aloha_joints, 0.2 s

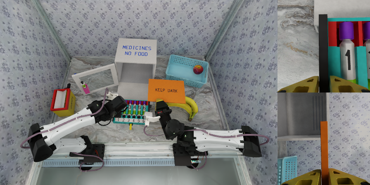R joints 79 47 22 25 62 -90, 195 -102 274, 96 27 -1, 1 0 100, 6. L joints -58 67 55 -57 -24 -47, 198 137 169, 52 -3 -85, -6 -100 0, 9. Camera -161 -1 978, 50 0 -86, -1 -100 0
[-1.006, 1.169, 0.960, -0.992, -0.426, -0.824, 0.10, 1.371, 0.817, 0.379, 0.435, 1.089, -1.567, 0.06]

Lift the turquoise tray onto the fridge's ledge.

[-0.898, 1.241, 0.997, -0.896, -0.375, -0.679, 0.00, 1.371, 0.817, 0.379, 0.435, 1.089, -1.567, 0.00]
